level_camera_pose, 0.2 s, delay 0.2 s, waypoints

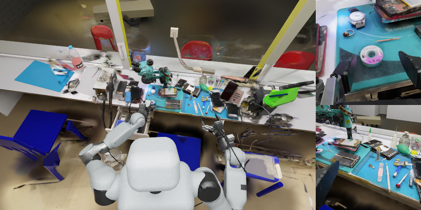R 309 993 542, -26 25 93, 96 -2 27, 100. L -70 1171 767, 26 56 79, 95 0 -31, 58. Camera 1215, -1 84 54, 100 2 0
R577748385474525593596498527100 L482793442526556579595500469058

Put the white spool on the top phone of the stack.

L482796447526556579595499469058
